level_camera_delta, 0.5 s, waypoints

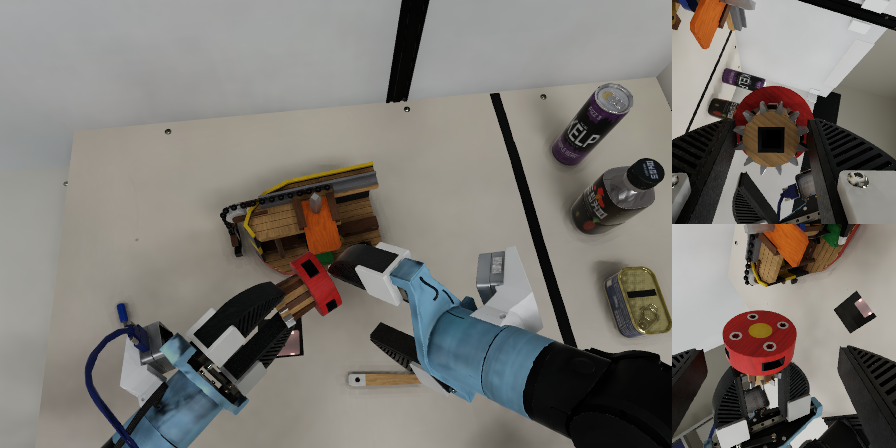R 28 462 107, -64 63 44, 42 76 -49, 92. L -63 489 107, 65 8 76, -14 -96 22, 48. Camera 710, 0 92 39, 100 0 0

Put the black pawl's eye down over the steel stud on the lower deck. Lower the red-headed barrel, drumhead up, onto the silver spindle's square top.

R489486504495504508501 L499497500501500500456
